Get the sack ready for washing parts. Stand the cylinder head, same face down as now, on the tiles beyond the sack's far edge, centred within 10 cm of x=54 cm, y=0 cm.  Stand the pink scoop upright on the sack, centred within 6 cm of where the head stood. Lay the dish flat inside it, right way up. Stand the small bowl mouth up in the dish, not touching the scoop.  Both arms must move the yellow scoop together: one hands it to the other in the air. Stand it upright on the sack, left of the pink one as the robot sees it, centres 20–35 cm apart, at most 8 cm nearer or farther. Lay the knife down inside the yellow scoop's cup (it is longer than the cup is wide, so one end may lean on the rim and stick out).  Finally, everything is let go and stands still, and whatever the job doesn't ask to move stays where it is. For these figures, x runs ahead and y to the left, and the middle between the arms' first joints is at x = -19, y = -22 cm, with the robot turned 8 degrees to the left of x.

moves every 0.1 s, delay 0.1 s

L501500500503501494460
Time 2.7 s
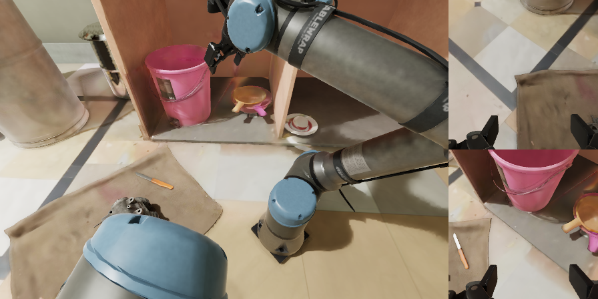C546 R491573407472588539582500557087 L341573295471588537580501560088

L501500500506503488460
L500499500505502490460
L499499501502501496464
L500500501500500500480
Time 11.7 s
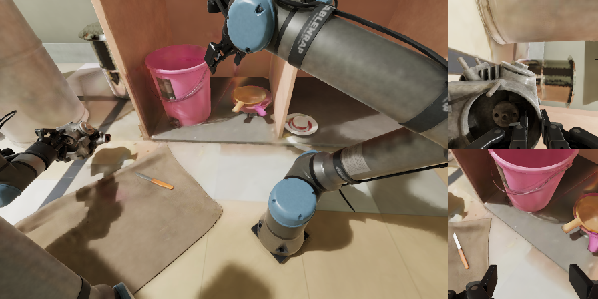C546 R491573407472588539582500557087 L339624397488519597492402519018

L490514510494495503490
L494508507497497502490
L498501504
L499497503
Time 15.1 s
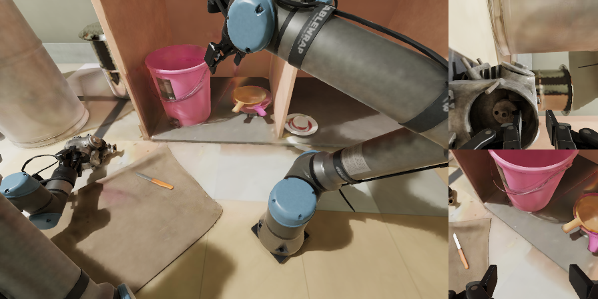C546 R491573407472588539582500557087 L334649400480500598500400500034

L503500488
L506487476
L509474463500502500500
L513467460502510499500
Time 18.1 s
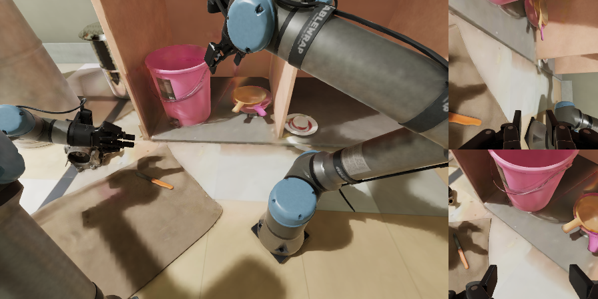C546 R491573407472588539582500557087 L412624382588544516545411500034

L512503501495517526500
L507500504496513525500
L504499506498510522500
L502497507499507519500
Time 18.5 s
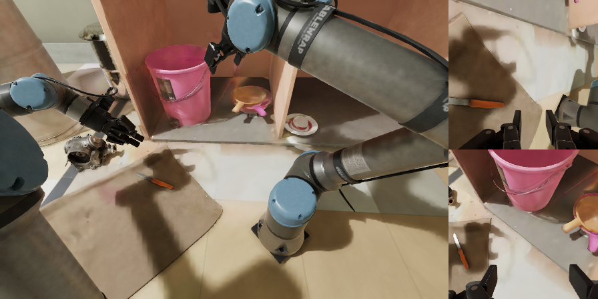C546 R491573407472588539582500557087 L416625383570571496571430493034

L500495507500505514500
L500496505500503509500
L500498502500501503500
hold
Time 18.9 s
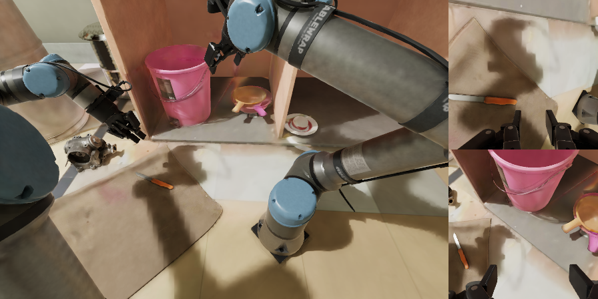C546 R491573407472588539582500557087 L416624385557582492581442489034

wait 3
R499502503499502500500
R497506512497506500500
R494514525493512500500
R492523539490518499500
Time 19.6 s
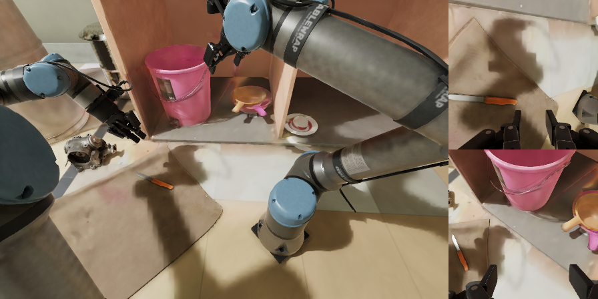C546 R491574410474589538584501554087 L417624385557582492581442489034

R493533551487524499500
R497544561486529499500
R503555567485532500500
R510565571484534499500
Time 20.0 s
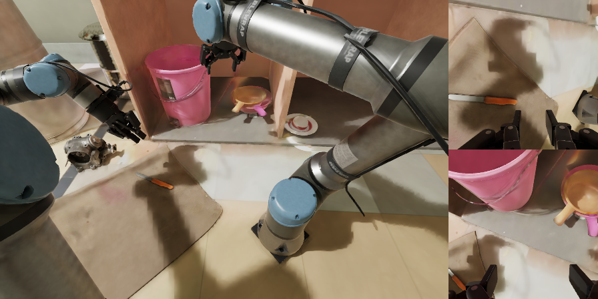C546 R489587429486595529597507524087 L417624385557582492581442489034

R518572571484534499500
R526578568485534499500
R532581561486533499500
R534577551487530499500
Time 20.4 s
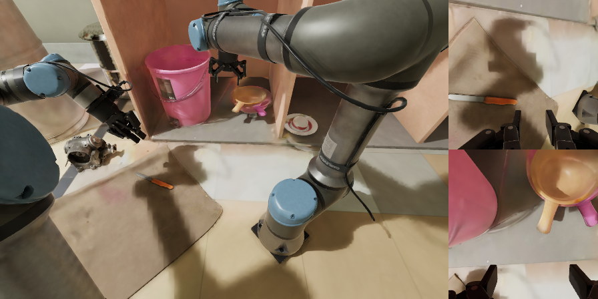C546 R494610451496599515599506485087 L417624385557582492581442489034

R532568540489525500500
R527553528492519500500
R518534517495512500500
R508515508498505499500
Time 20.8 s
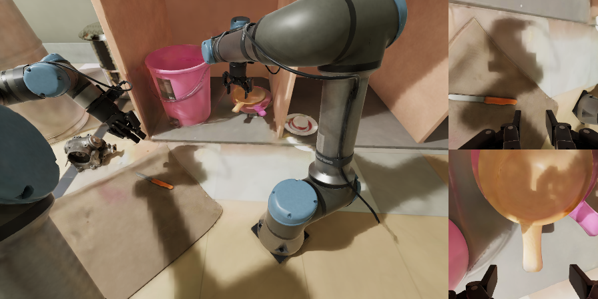C546 R507637468500600501587501451087 L417624385557582492581442489034

R501504503
hold
hold
hold
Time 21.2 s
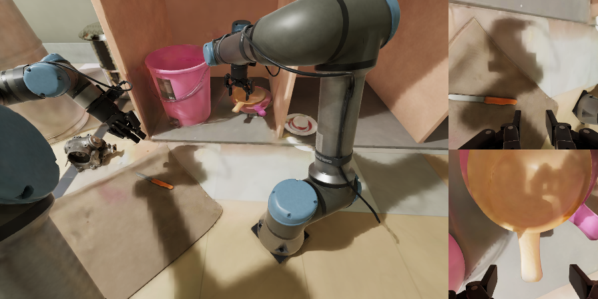C546 R508640469500600500586499449087 L417624385557582492581442489034

R500516502
R501545504
R502557503
R503538501
R502511500
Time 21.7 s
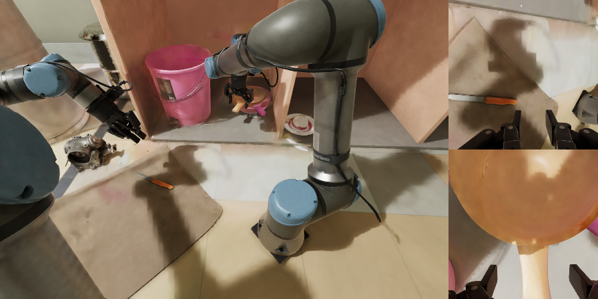C546 R508653471500600500586500449087 L417624385557582492581442489034

hold
hold
hold
R501500499500500500460
R500500499500500500460
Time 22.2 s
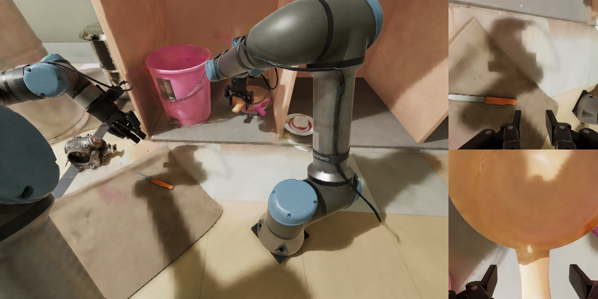C546 R508655471500600500586500449087 L417624385557582492581442489034

R500500500500500500460
R500499500500500500460
R500499500500500500460
R500499500500500500460
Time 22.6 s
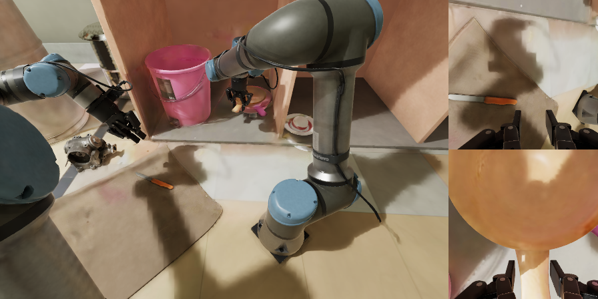C546 R508655470500600500586500449041 L417624385557582492581442489034

R500499500500500501464
R500499500500500501464
R501488498500500500464
R502477496
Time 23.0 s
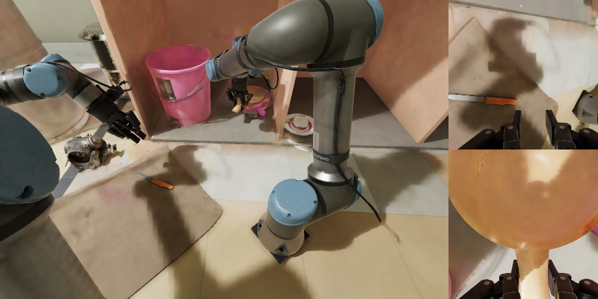C546 R508654470500600499586500449035 L417624385557582492581442489034

R507459490
R510451485
R510446475502496501490
R508449468503493502490
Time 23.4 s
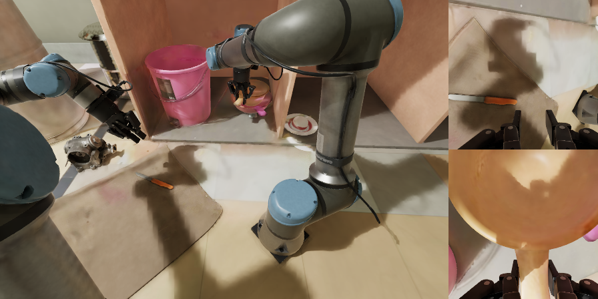C546 R510643467500600499586499449035 L417624385557582492581442489034

R504454459505487502490
R502458456505485503490
R500461452506482503490
R500462452506482503490
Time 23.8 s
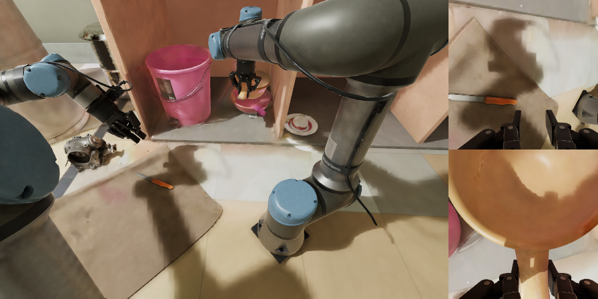C546 R513624452497600505593505464035 L417624385557582492581442489034

R499464452507482503490
R499464453506482503490
R499471461505485502490
R499476468504488502490
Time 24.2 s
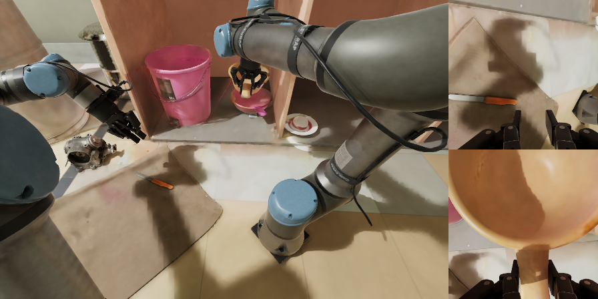C546 R513612437492599511598510483035 L417624385557582492581442489034

R499488483502494501490
R500495492501497501490
hold
hold
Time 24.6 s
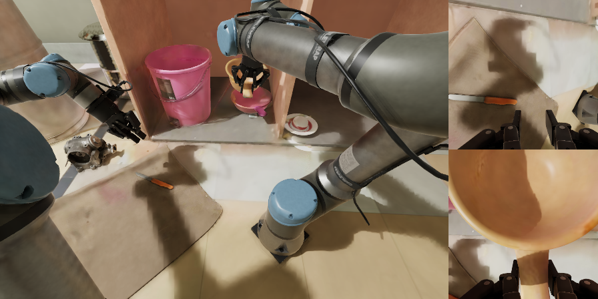C546 R512606429489598514599512494035 L417624385557582492581442489034

hold
hold
R494502497500497499490
R480510488500488498490
R462520474499474496490
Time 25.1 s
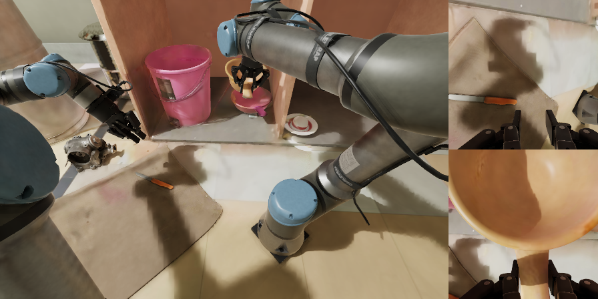C546 R512606429489598514599512495035 L417624385557582492581442489034

R447529459499461495490
R440535447499452493490
R440540436499447493490
R445542430499444492490
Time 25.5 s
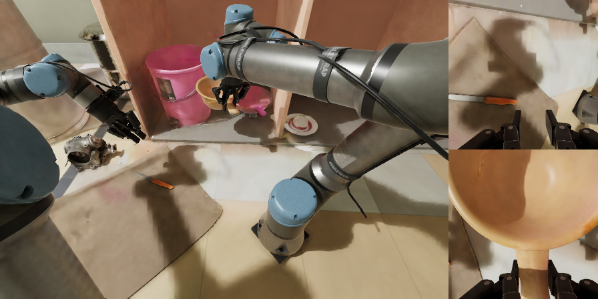C546 R492617412491599507589505545035 L417624385557582492581442489034

R454541428498444493490
R465538432499447493490
R476533440499454495490
R485526454500464496490
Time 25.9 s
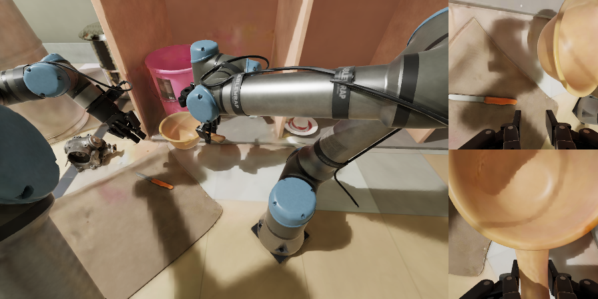C546 R478630390496600501546501589035 L417624385557582492581442489034

R493516471499477497490
R497507488500490498490
R500501497
hold
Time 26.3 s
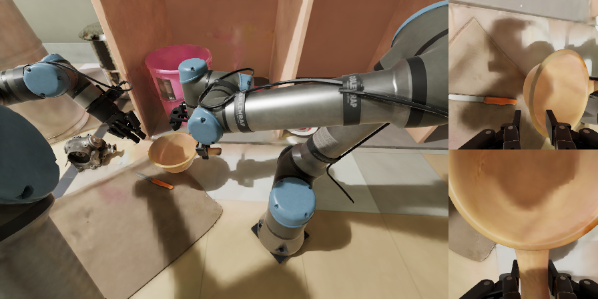C546 R474637377500600500514500599035 L417624385557582492581442489034

hold
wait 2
L511516500500501499500
L531544497498502498500
L541555494498503497500
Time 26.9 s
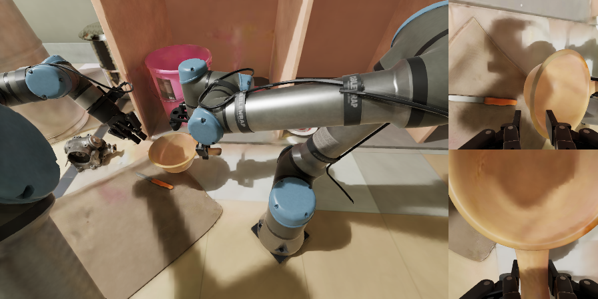C546 R474637377500600500514500599035 L419627385557581491581442489034

L528536495498502498500
L509510498
hold
hold
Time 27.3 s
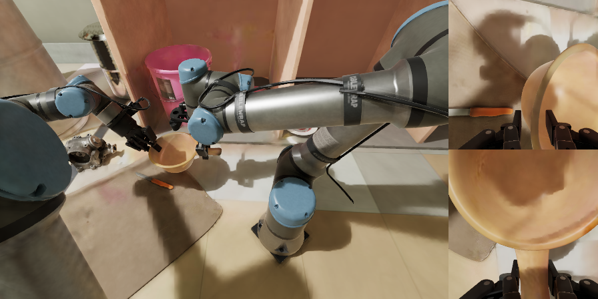C546 R474637377500600500514500599035 L427639383559580488579440488034

hold
L501499500500500500466
L501499500500500500466
L501499500500500500468
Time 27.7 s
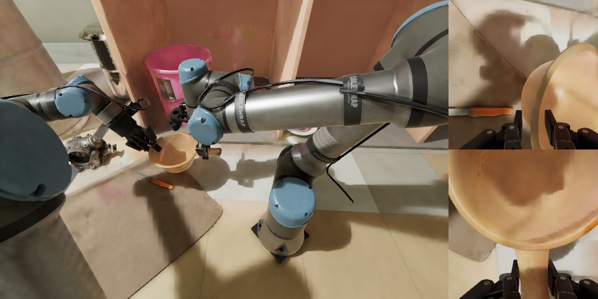C546 R474637377500600500514500599035 L427639383559580488579440488024

L500499500501500500484
L501499500500500500488
L501499500500500500488
L501499500500500500488
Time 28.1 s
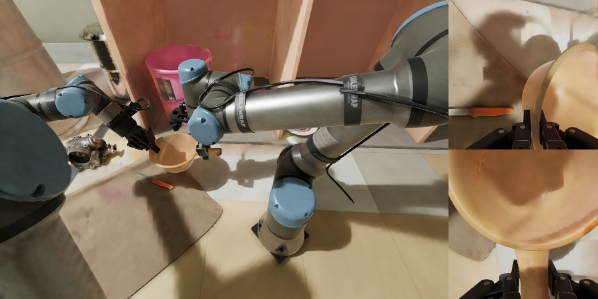C546 R474637377501600500514500599035 L427639383559580488579440488011

hold
hold
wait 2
R499500500500500501529
R499500500500500501529
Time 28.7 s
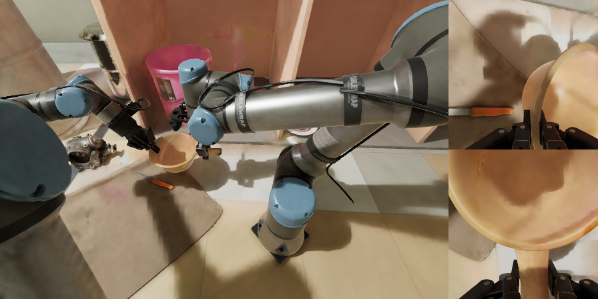C546 R474637377501600500514500599035 L427639383559580488579440488011

R499487501500500501529
R500474501500500500522 L500499500500500500490
R501456505498501500510 L500499500500500500490
R503448509497503501500 L500500500500500500490
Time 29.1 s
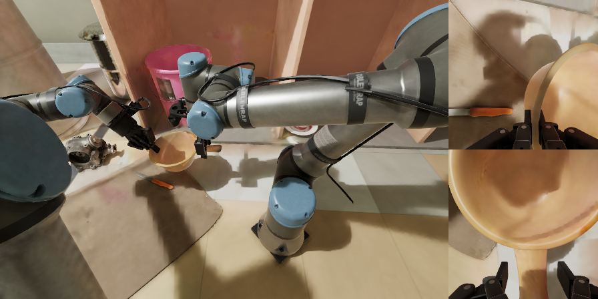C546 R474632377500600500514500599064 L427638383559580488579440488010

R504453515495505502500
R505465518495506503500
R503483513496504502500
R501493506
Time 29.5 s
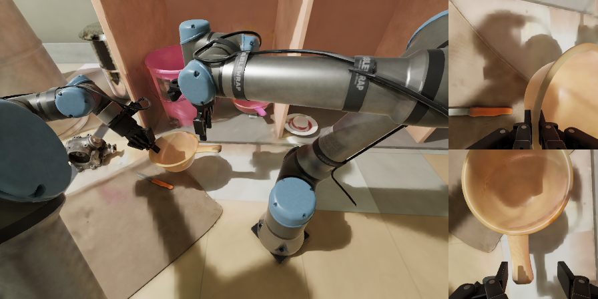C546 R475616382497600495520506598063 L427638383559580488579440488010

hold
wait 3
R500499506500502499500
R502500522500508498500
R506501547500516495500
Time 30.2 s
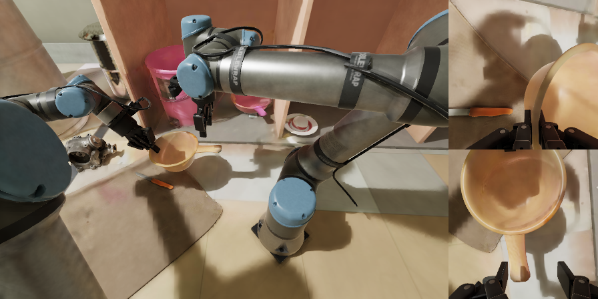C546 R475615385497600494522507597063 L427638383559580488579440488010

R513505572500523493500
R523512592499529491500
R539521606498533490500
R557530614498535489500
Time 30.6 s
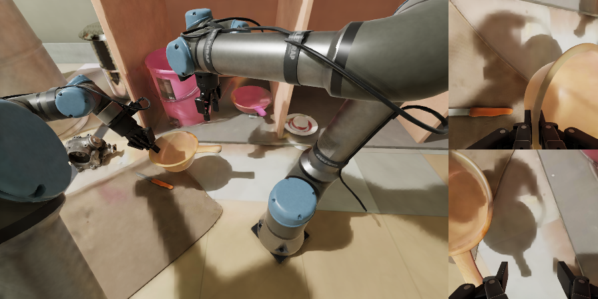C546 R479617406503600493545504589063 L427638383559580488579440488010

R576539613497535489500
R590547603496534489500
R597551588495532491500
R594549568496527492500
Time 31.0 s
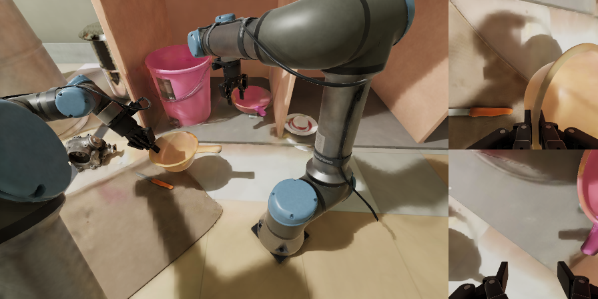C546 R504630448512598486580498560063 L427638383559580488579440488010

R579541547497521494500
R552527527498513496500
R523512511499506499500
R505503502
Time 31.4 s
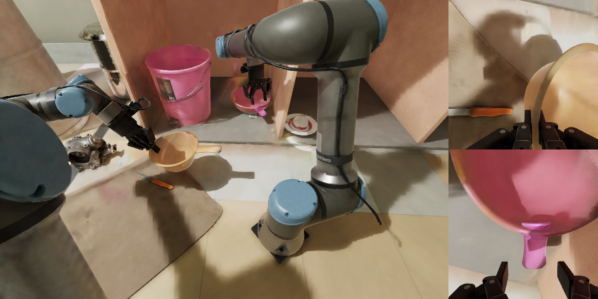C546 R533645468515596478593493535063 L427638383559580488579440488010

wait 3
L497500499
L490502495501503501490
L479505489503506502490
L468509482504509504490
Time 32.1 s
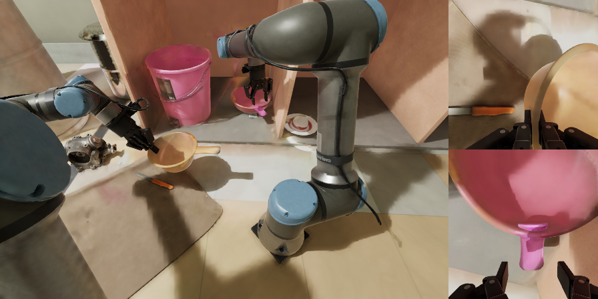C546 R534646468515596478594493534063 L425639382558580488579441486010

L458511477504512505490
L451512471504515506490
L445513465505517506490
L441513459504519506490
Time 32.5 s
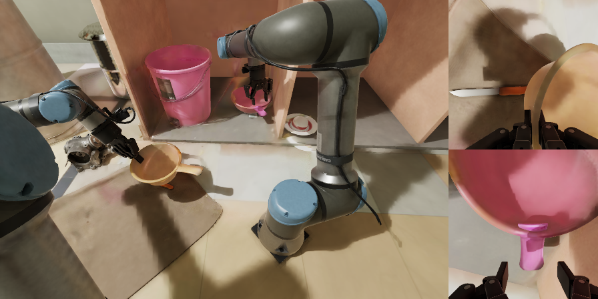C546 R534646468515596478594493534063 L410643373551585484579447470010

L438512455504520506490
L437511450502522505490
L438510446501523505490
L439508444500524504490
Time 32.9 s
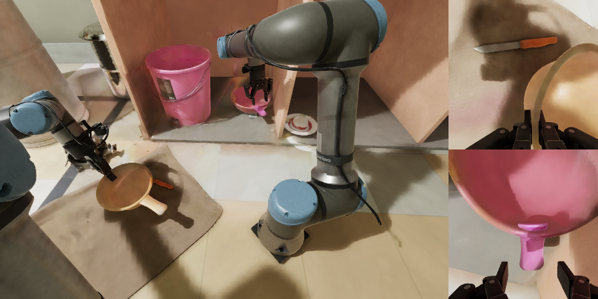C546 R534646468515596478594493534063 L388648356539589475572454448010

L443506442499523502490
L447504443498522501490
L453503444497521500490
L458501447496520499490
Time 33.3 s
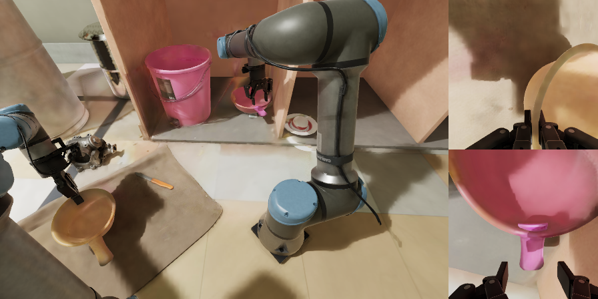C546 R534646468515596478594493534063 L367650335528589464555455430010

L464500451496518498490
L470499458496516498490
L477499465497513498490
L483499474497509499490
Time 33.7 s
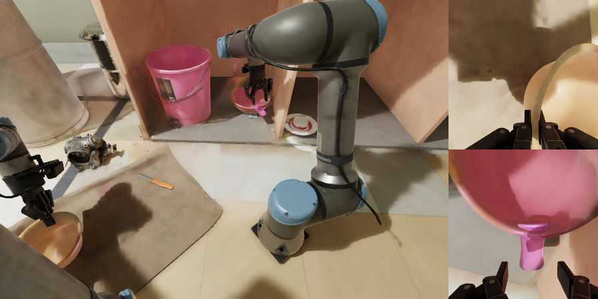C546 R534646468515596478594493534063 L355650318520587455537450422009

L490499484498505499490
L495499493
L498500498
hold
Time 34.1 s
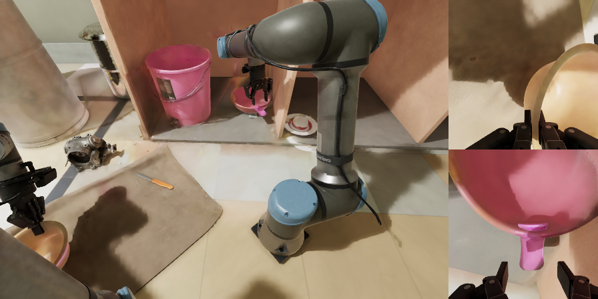C546 R534646468515596478594493534063 L351650313518585451531448420009

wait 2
L499509499
L500525500
L501532499
L501521499
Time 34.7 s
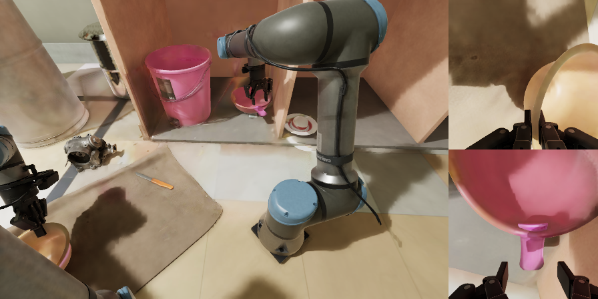C546 R534646468515596478594493534063 L351655313518586452531448420009

L501507499
hold
hold
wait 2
L500500500500500500528
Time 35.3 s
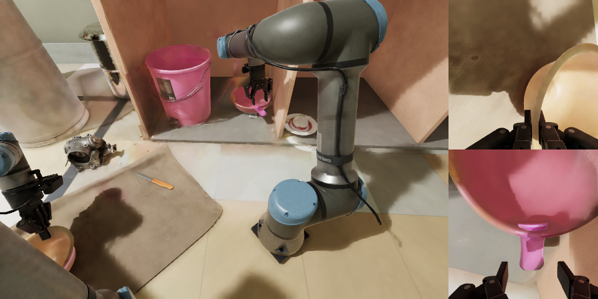C546 R534646468515596478594493534063 L351658313518585451531448420009

L500500500500500500528
L498493504500500500528
L497486508500500500517
L495476514
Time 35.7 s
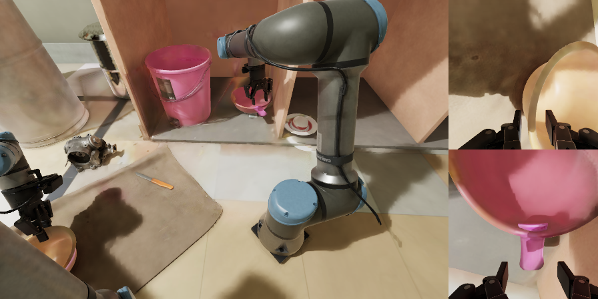C546 R534646468515596478594493534063 L351657313518585451531448421035

L495471517
L494472516
L496477514
L498488508
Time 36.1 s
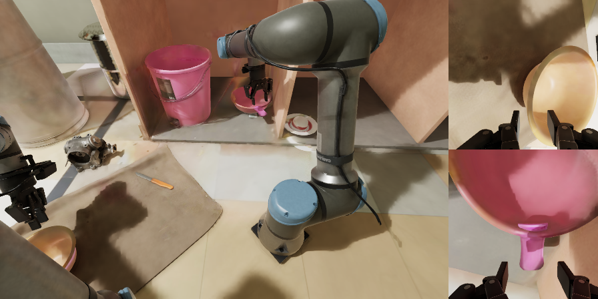C546 R534646468515596478594493534063 L349648318518585451531448421038

L499495504
hold
hold
L507503510502503499500
L526513534508510497500
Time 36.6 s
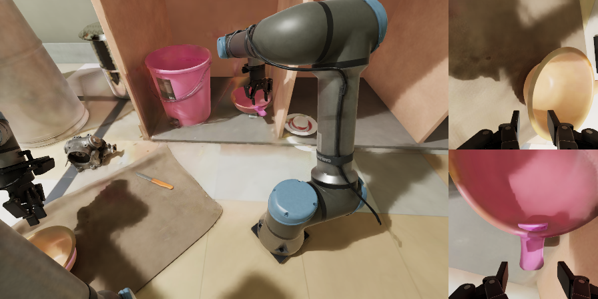C546 R534646468515596478594493534063 L348645320518585451531448421038

L555525567516519494500
L585534591523528491500
L612535600526534488500
L578522563517523492500
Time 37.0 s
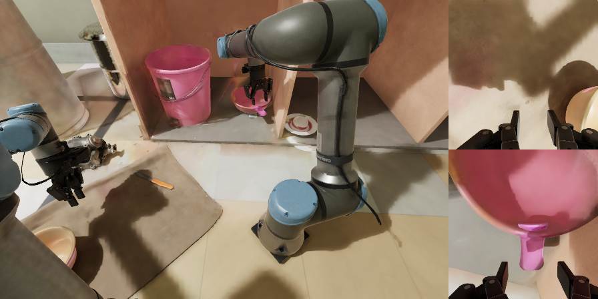C546 R534646468515596478594493534063 L370655345515593466505465406038

L586518554516524491500
L595516550518526490500
L618517555520531488500
L578510531513520492500
